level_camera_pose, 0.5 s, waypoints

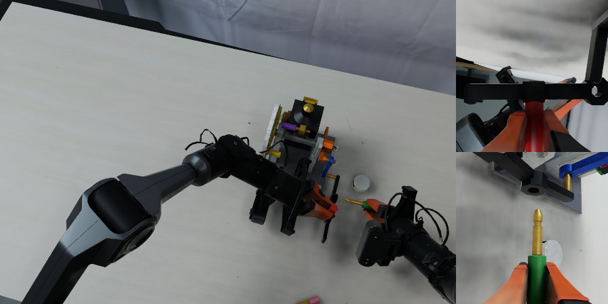R 290 843 271, -31 61 73, 20 -71 68, 14. L 191 814 257, 86 37 -34, 30 17 94, 13. Camera 895, 0 91 42, 100 0 0
R572711318469561573520429568014 L548703314586537466530517594013

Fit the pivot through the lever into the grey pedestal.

R572711318469561573520429568000 L547703315586537466530517594000
